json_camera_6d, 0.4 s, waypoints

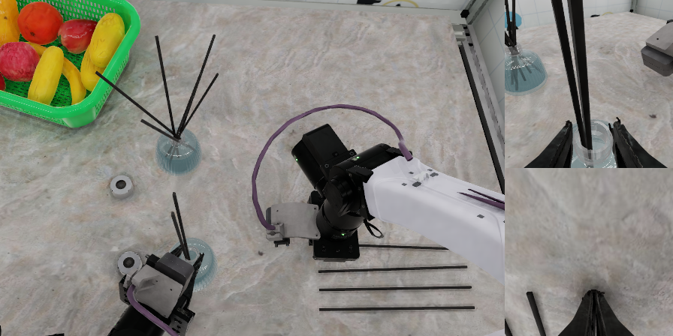R 112 120 733, -8 45 89, 1 -89 45, 3. L -91 127 640, 44 -66 61, 88 46 -13, 28. Camera 708, 9 -45 -89
{"right": {"position": [0.112, 0.120, 0.733], "rotation": [-0.997, -0.043, -0.066, 0.009, -0.892, 0.451], "gripper": 0.003}, "left": {"position": [-0.091, 0.127, 0.640], "rotation": [0.195, -0.593, -0.781, 0.877, 0.463, -0.132], "gripper": 0.028}}

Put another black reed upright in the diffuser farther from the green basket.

{"right": {"position": [0.121, 0.124, 0.703], "rotation": [-0.998, -0.020, -0.061, -0.012, -0.875, 0.485], "gripper": 0.000}, "left": {"position": [-0.091, 0.127, 0.639], "rotation": [0.204, -0.588, -0.782, 0.877, 0.465, -0.121], "gripper": 0.018}}
